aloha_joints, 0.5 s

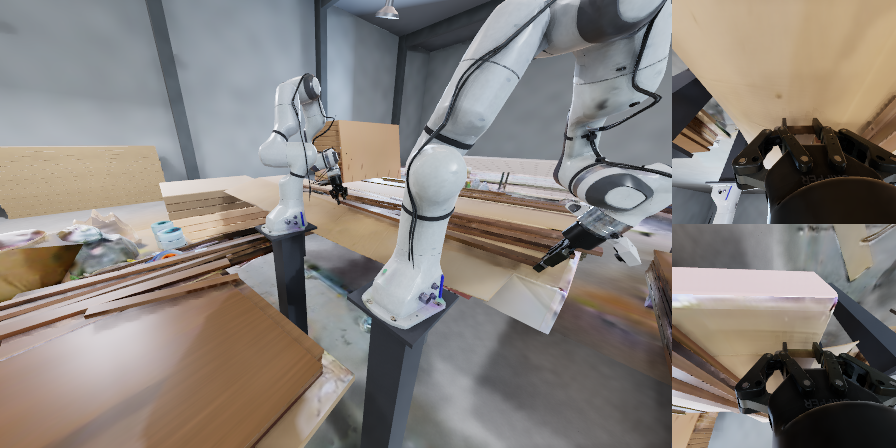R joints -56 21 19 -133 18 136 -143, 396 -546 368, 1 42 -91, -100 1 0, 49. L joints 52 18 -29 -142 -25 144 136, 417 429 365, -1 -43 -90, 100 -2 0, 49. Camera -492 -571 737, 61 71 -36, 76 -65 1
[0.913, 0.318, -0.504, -2.473, -0.443, 2.521, 2.379, 0.55, -0.979, 0.371, 0.331, -2.318, 0.321, 2.367, -2.498, 0.55]

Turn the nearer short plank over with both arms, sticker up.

[0.904, 0.367, -0.496, -2.464, -0.431, 2.563, 2.378, 0.23, -0.973, 0.414, 0.327, -2.307, 0.319, 2.401, -2.496, 0.22]
